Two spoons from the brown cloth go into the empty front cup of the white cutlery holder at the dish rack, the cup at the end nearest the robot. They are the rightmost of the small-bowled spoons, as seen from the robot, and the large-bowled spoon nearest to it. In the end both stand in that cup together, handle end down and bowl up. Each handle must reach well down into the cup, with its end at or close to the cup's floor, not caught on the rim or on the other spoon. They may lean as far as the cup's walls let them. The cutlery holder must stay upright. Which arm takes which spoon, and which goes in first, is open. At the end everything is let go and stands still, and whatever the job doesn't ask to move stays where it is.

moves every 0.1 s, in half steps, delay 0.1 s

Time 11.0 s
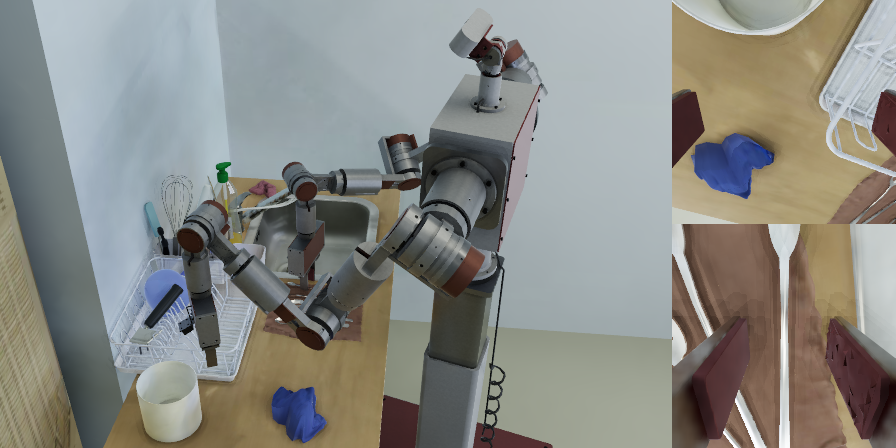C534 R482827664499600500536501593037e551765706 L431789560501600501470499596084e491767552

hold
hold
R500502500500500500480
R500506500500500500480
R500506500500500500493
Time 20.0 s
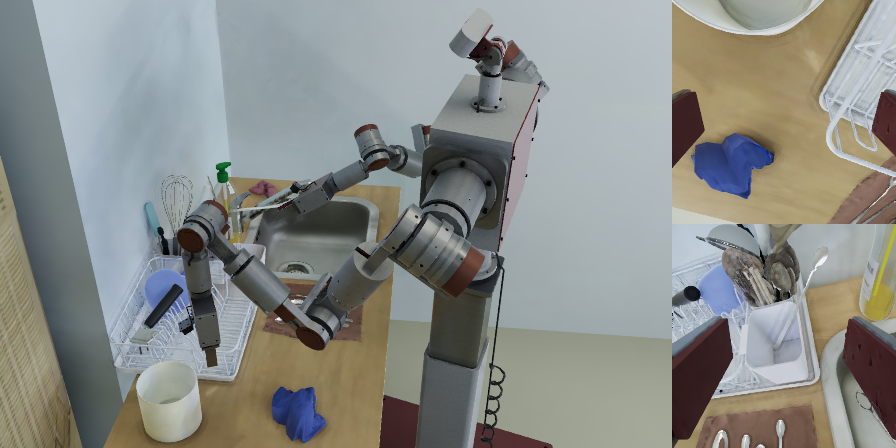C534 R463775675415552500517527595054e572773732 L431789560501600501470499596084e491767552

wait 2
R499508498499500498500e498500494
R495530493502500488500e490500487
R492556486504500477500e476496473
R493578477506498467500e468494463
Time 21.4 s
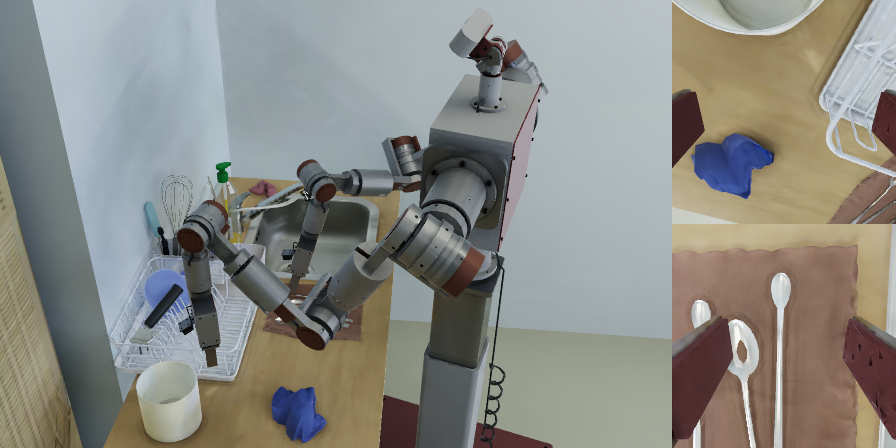C534 R476823654480598500511502599055e554766705 L431789560501600501470499596084e491767552

R556530458501488465500e479482454
R543518467500490474500e484486466
R525508481499494487500e492492481
R509502494e498498494
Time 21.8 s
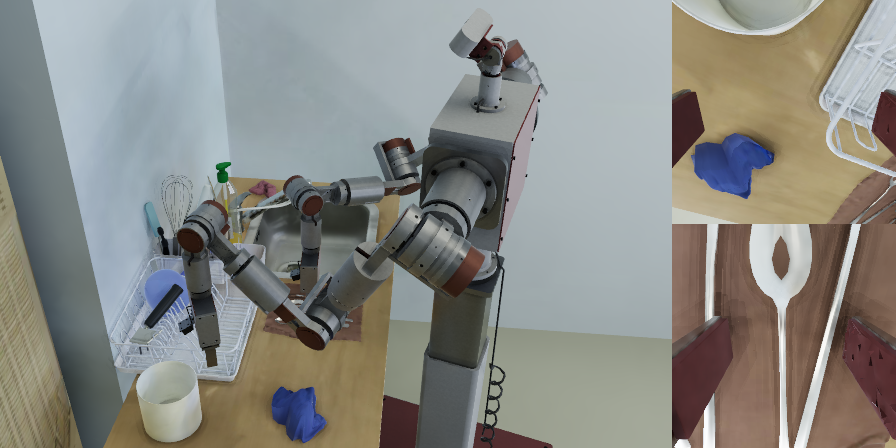C534 R486827647499600499504501600055e550763698 L431789560501600501470499596084e491767552

hold
hold
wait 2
R500504500500500500461
R500506500500500500461
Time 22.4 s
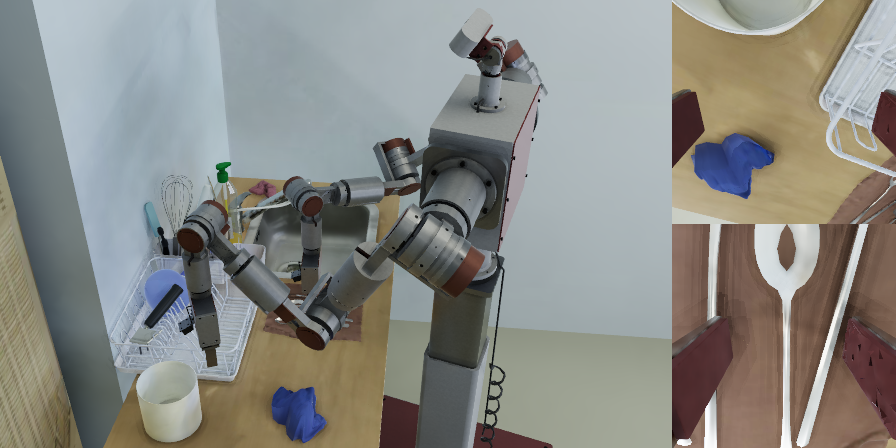C534 R486828648499600499504501600035e550763697 L431789560501600501470499596084e491767552

R500506500500500500481
R500504500
R500504500
R500504500
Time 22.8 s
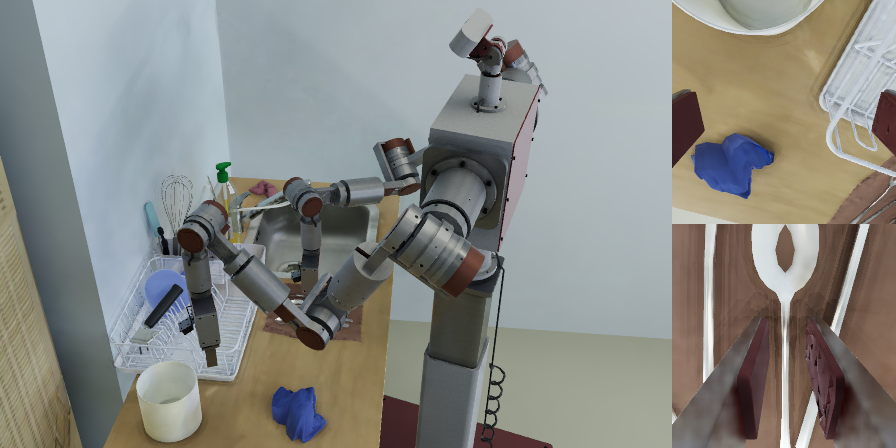C534 R486828648499600499504501600017e550763697 L431789560501600501470499596084e491767552

R501504502
R503506501
R502506499e494494507
R500504500e491494506
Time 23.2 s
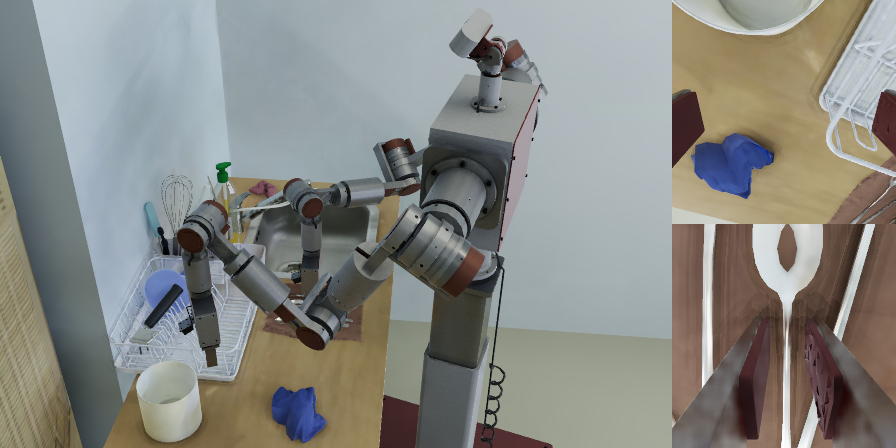C534 R487830647500600499503501600017e550764698 L431789560501600501470499596084e491767552

R501504502
R501504502
R500506500
hold
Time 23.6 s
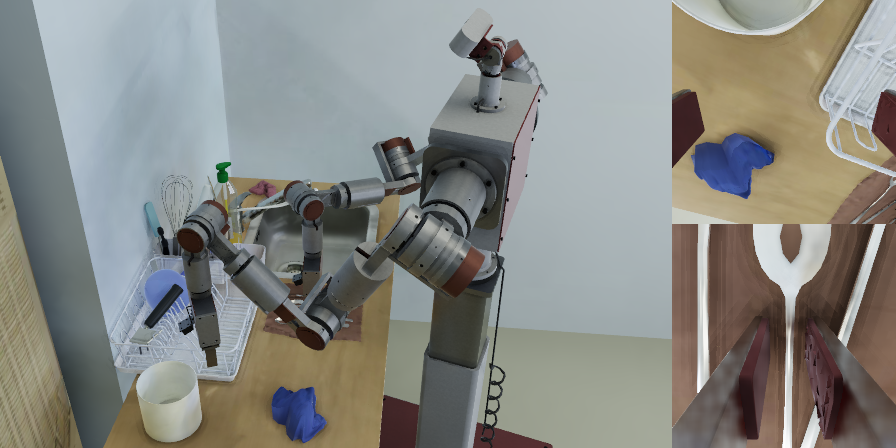C534 R487830647500600499504501600017e550763698 L431789560501600501470499596084e491767552

hold
hold
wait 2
R500500500499500498483
R500500500499500498483
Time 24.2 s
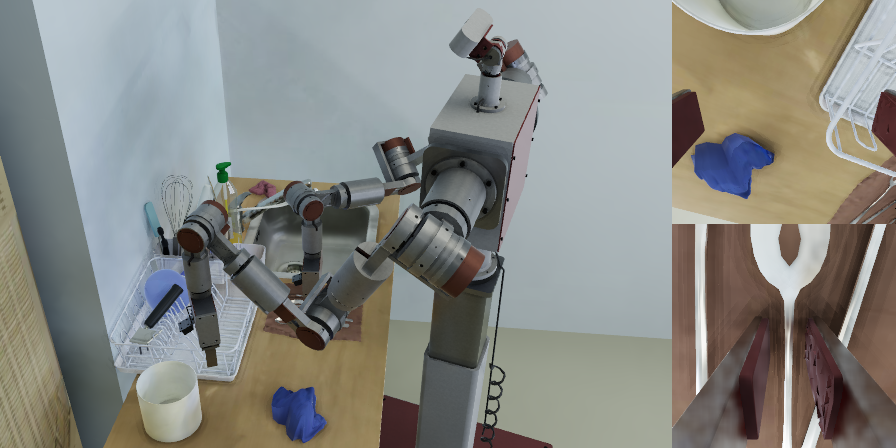C534 R487831648500600499504501600005e550763698 L431789560501600501470499596084e491767552

R500500500500500500495
R501500502500500500495
R500500500500500500495
R499486498
R500472500
R490452508499502507495
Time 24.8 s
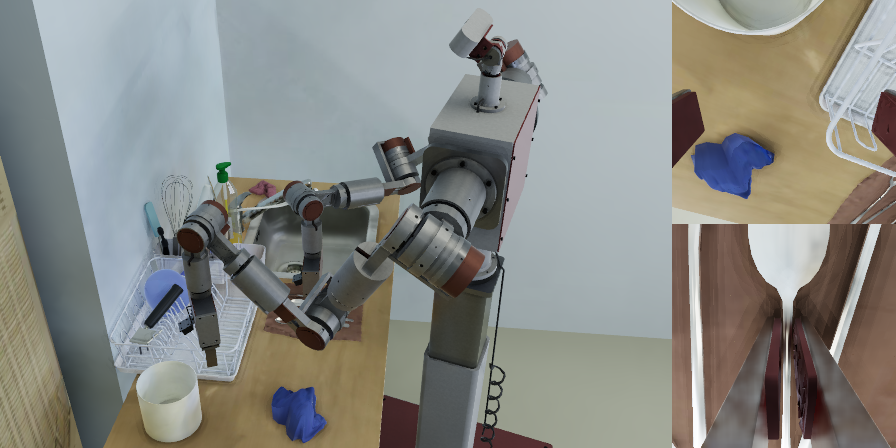C534 R487829648500600500504500600005e550763700 L431789560501600501470499596084e491767552

R478436515498504516495
R465434525497506525495
R457436533496510532495
R457436533495510536495
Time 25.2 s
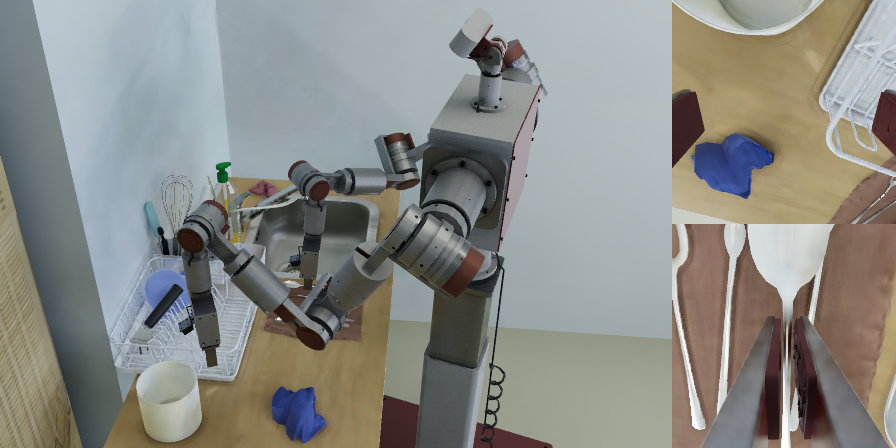C534 R480814652482598497508504600006e550764706 L431789560501600501470499596084e491767552

R458440534495510536495
R459442532495510535495
R461444531495510535495
R462444533495508536495
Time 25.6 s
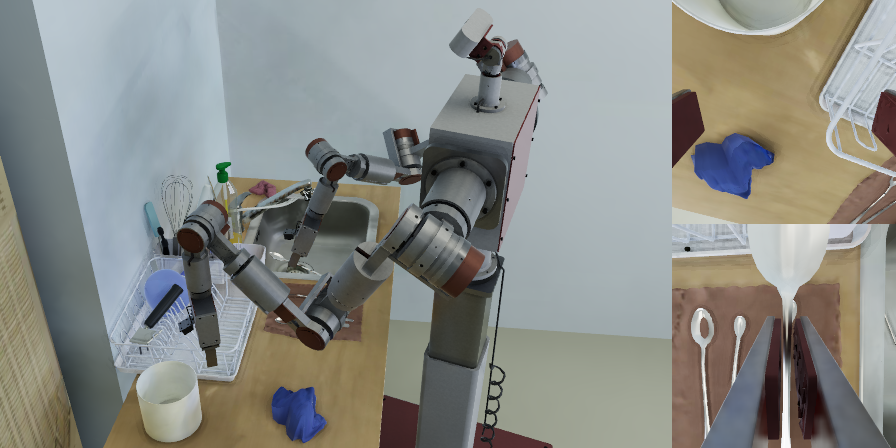C534 R470801659456590496514511598006e554766716 L431789560501600501470499596084e491767552

R463448532497508536495
R465450531496510534495
R465450530495510535495
R464452528495510535495
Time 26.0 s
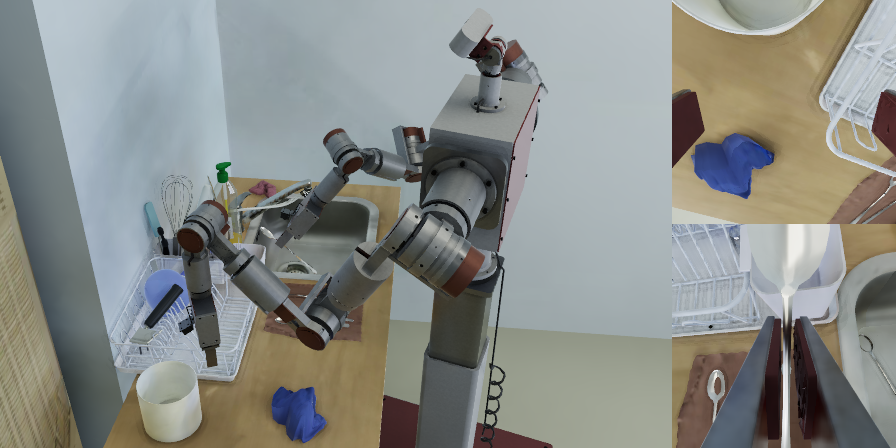C534 R462789665433574497516519597006e560769722 L431789560501600501470499596084e491767552

R466454527495510535495
R469456525495510535495
R469456525495510536495
R471460525497510536495
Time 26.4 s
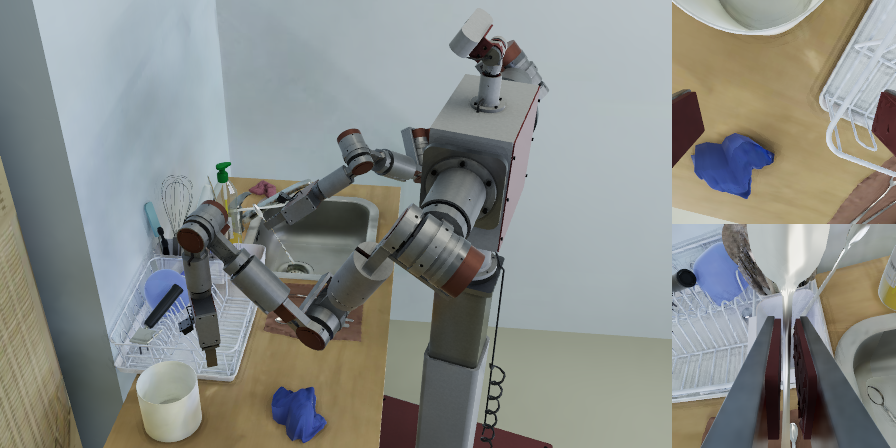C534 R454778671415553500518528594006e567772726 L431789560501600501470499596084e491767552

R473462524496510534495
R475464523495508535495
R474464521495508535495
R476468521496510534495
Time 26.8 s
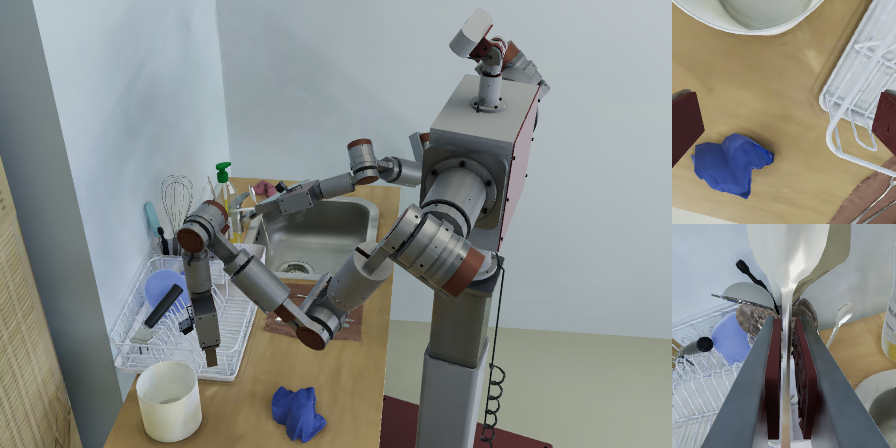C534 R448769675404528505516536592006e574776726 L431789560501600501470499596084e491767552

R476468521497510536495
R483476516498508527495
R487482512499506518495
R493490505499502509495
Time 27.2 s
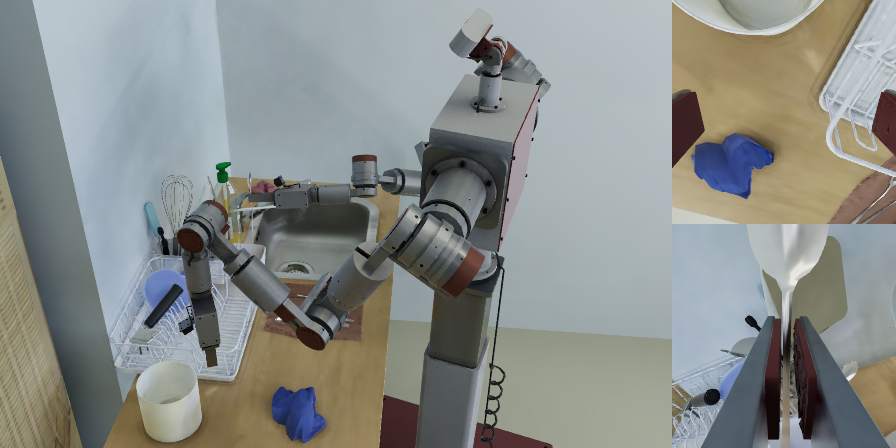C534 R444763679401508511513541590005e579779723 L431789560501600501470499596084e491767552

hold
hold
hold
R499514503e506502498
R495548504499504503495e512506493
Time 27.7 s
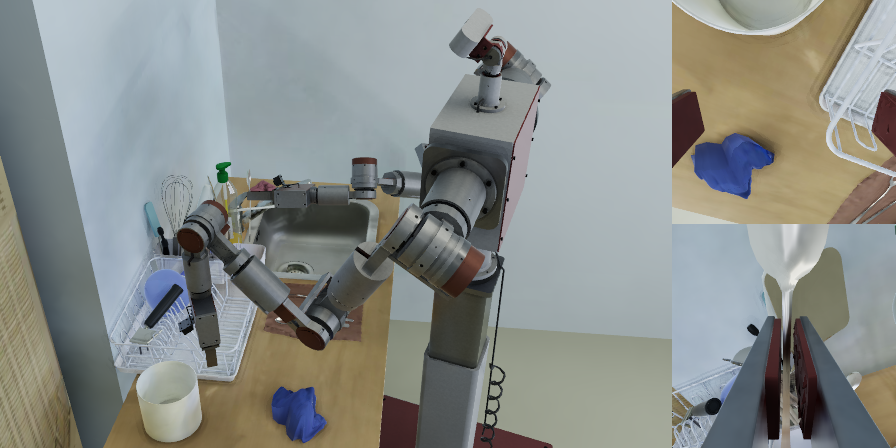C534 R444764679401507511513542590005e581780721 L431789560501600501470499596084e491767552

R495586504e516510487
R498608496e524512484
R505612491e523512482
R510598487502498499495e520510485
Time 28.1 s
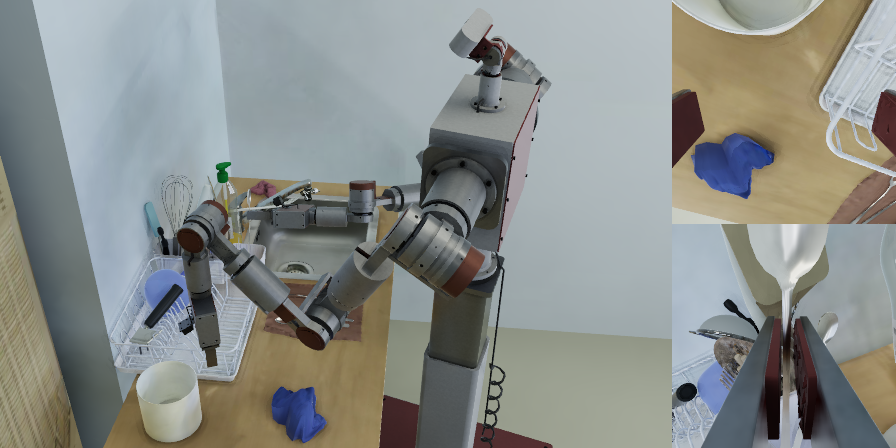C534 R443785680401506513514543589005e584782719 L431789560501600501470499596084e491767552

R510562487502496499495e514506492
R504522494e506502498
R500504500
hold
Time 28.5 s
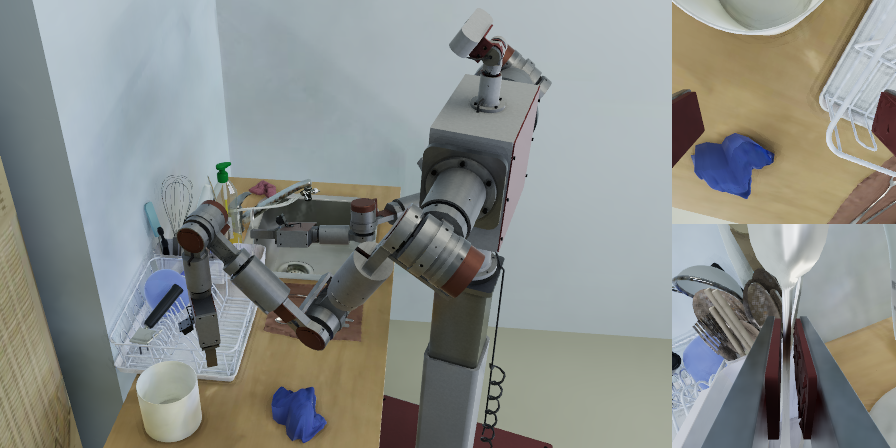C534 R444793678401506511513542590006e586783717 L431789560501600501470499596084e491767552

hold
hold
R500500500500500500540
R500500500500500500540
R500500500500500500534
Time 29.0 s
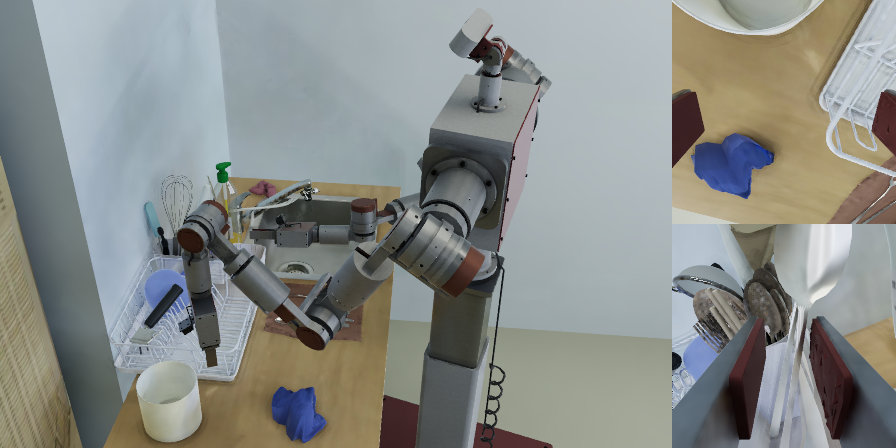C534 R444793678401506511513542590043e586783717 L431789560501600501470499596084e491767552

R500500500500500500512
hold
hold
hold
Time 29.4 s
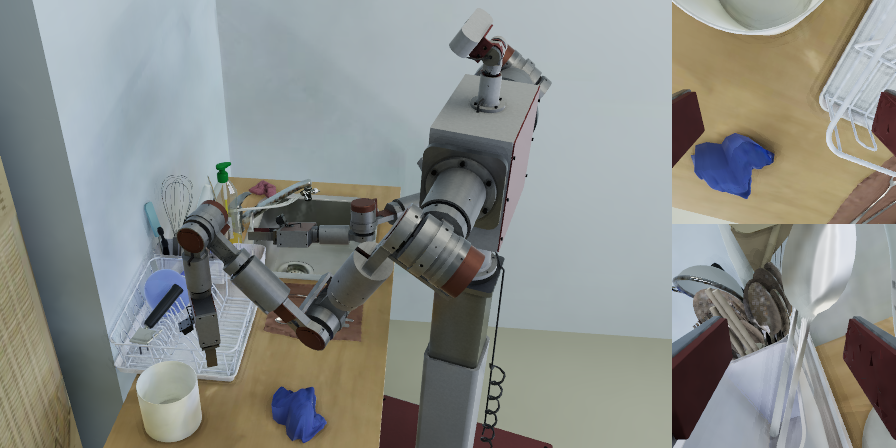C534 R444793678401506511513542590055e587783717 L431789560501600501470499596084e491767552

hold
R513500499
R524498497
R521500498
R529486497e538512487
R541472494e547514487
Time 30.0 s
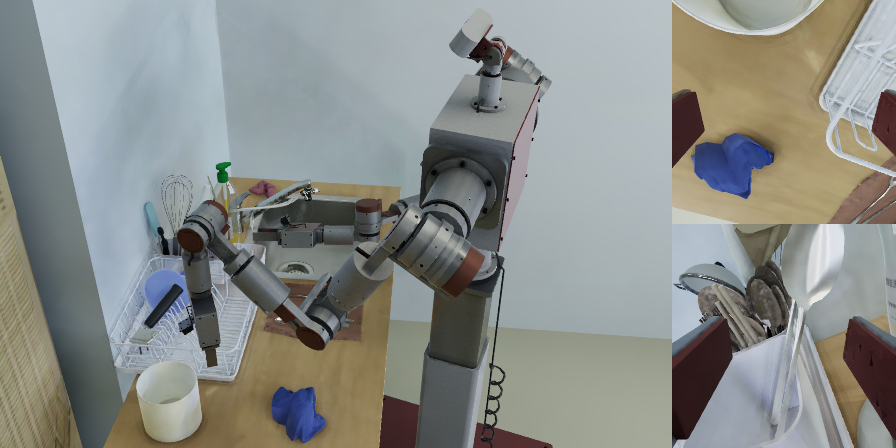C534 R449792677401506511513541590055e591784718 L431789560501600501470499596084e491767552

R555464493
R566454493
R558460494
R546468496
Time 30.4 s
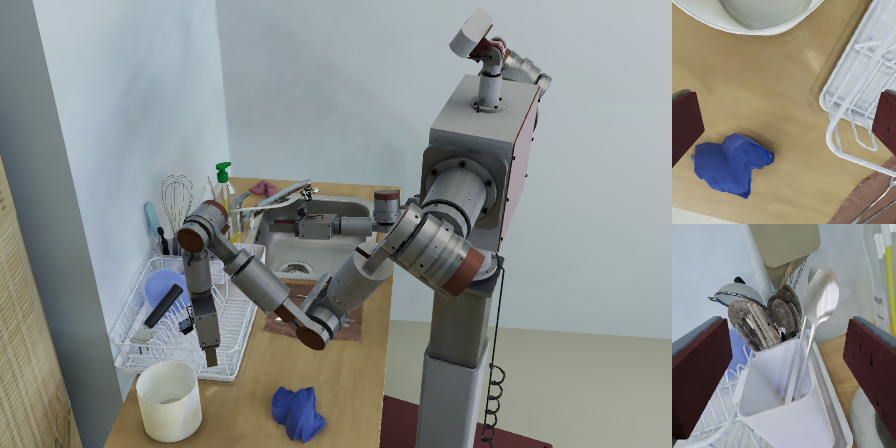C534 R462783675401506511513542590055e600786718 L431789560501600501470499596084e491767552

R525484498
R506498500
hold
hold
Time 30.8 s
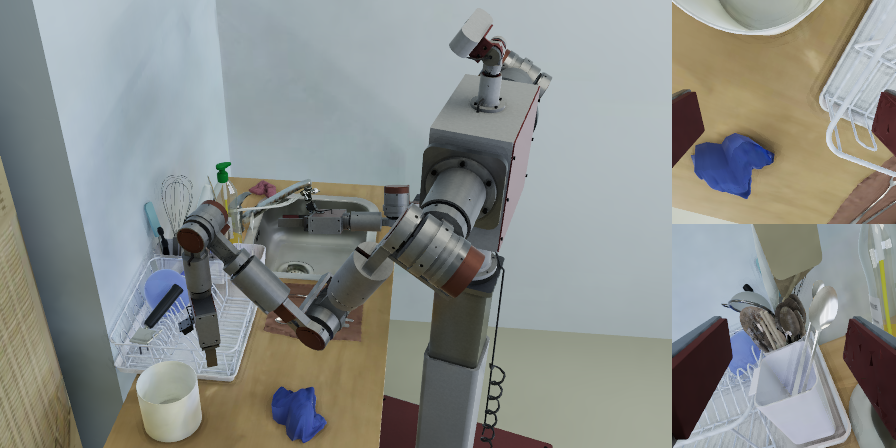C534 R465780674401506511512542590055e603787719 L431789560501600501470499596084e491767552

hold
hold
hold
hold
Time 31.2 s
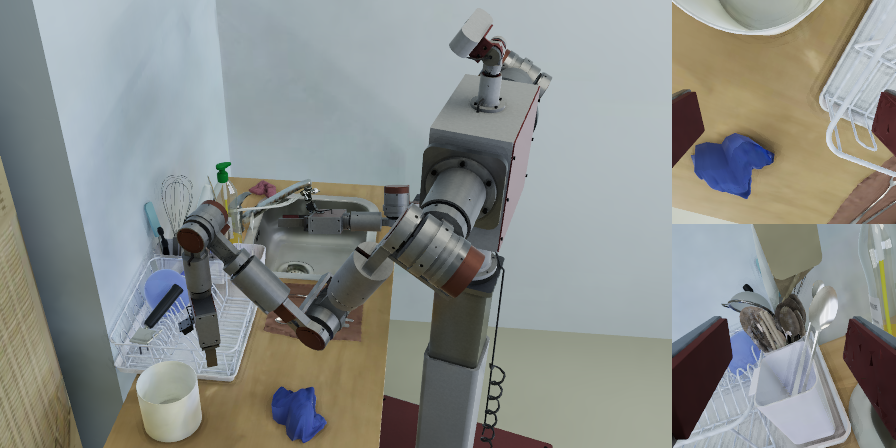C534 R465780674401506511512542590055e603787719 L431789560501600501470499596084e491767552

hold
hold
hold
hold
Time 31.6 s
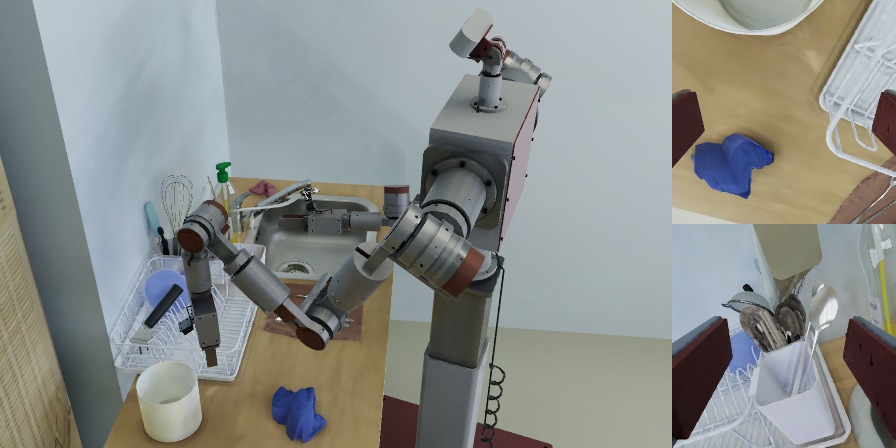C534 R465780674401506511512542590055e603787719 L431789560501600501470499596084e491767552

hold
hold
hold
hold
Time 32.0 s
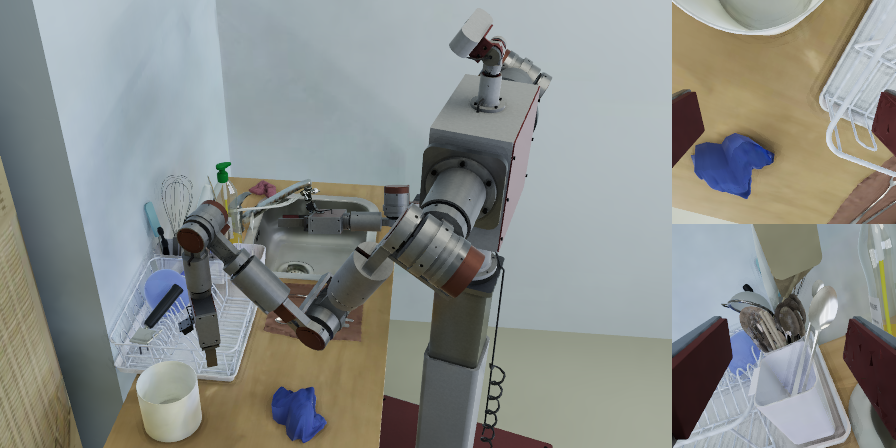C534 R465780674401506511512542590055e603787719 L431789560501600501470499596084e491767552

done
